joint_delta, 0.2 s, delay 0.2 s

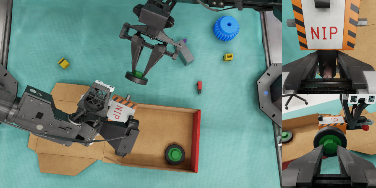R joints -28 26 4 67 82 -118, 35 1 174, -84 36 -41, 40 91 -1, 21. L joints -21 6 22 28 63 -9, -47 98 127, 38 -18 -91, -83 37 -42, 28. Camera -160 13 786, 22 -2 -98, -1 -100 2

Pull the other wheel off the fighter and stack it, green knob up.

R510430573462461520479 L500500500500500500472
